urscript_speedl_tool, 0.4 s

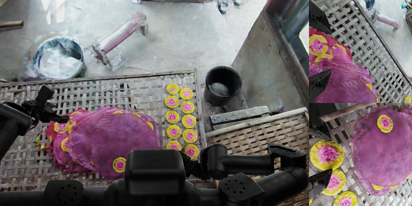R 52 1241 152, -49 84 24, 46 1 89, 71. L -474 1123 385, 25 91 34, 81 0 -58, 87. Camera 1283, -2 93 36, 100 2 0

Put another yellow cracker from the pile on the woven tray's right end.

speedl(in_tool([-0.062, 0.009, 0.032, -0.05, -0.02, 0.09]), a=5) # right
rq_move(35) # right
speedl(in_tool([0.000, 0.000, 0.000, 0.00, 0.00, 0.00]), a=5) # left
rq_move(19) # left
